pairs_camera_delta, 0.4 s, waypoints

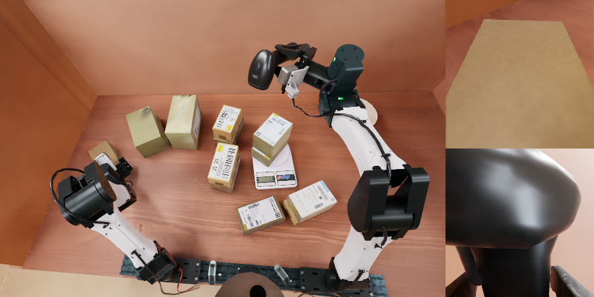R 148 -252 625, -80 -52 30, 13 -64 -76, 55. L -459 70 923, -54 -41 73, 77 -58 25, 83. Camera 822, -9 -49 -86

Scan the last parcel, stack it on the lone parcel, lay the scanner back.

R: position x=+0 y=+0 z=+0 grip=-39 | L: position x=+20 y=-22 z=-57 rotation rx=-3.7 ry=+7.0 rz=-13.0 grip=-17
